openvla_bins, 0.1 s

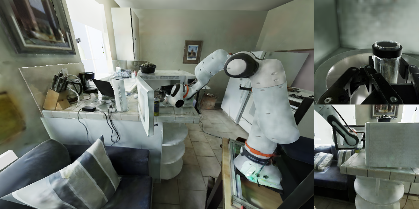R 53 -126 1080, -33 -35 88, 94 -13 30, 43. Camera 775, 1 -91 -41

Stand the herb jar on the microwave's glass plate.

128 128 128 128 128 128 216
